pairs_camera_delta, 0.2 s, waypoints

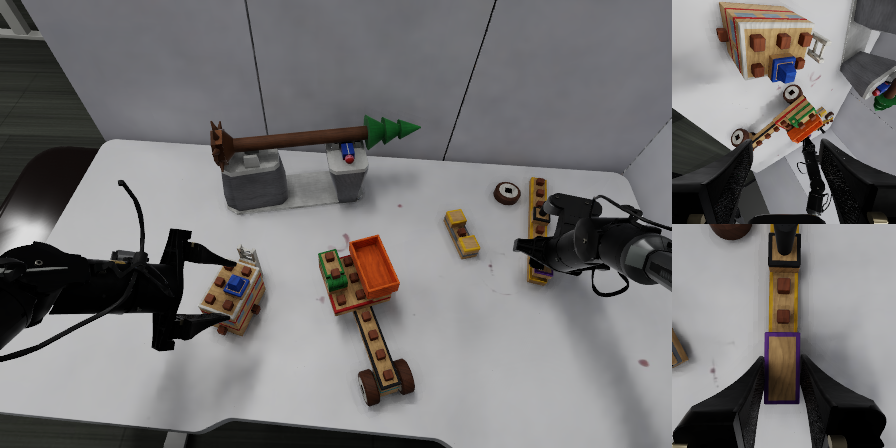R 376 64 755, 10 21 97, 96 22 -15, 31. L -155 88 562, 65 14 75, 12 -99 8, 65. Camera 697, 0 -57 -82

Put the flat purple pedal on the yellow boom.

R: position x=+0 y=+3 z=+3 rotation rx=-0.5 ry=+0.2 rz=+0.3 grip=-31 | L: position x=+0 y=+0 z=+0 rotation rx=-0.5 ry=-0.1 rz=-0.1 grip=+1
